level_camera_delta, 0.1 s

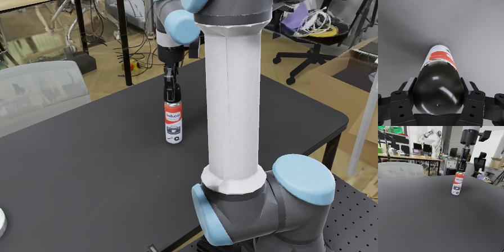R -50 595 999, 0 100 0, -8 0 -100, 47. Camera 776, 0 59 81, 100 0 0

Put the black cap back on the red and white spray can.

R502508499499500500460
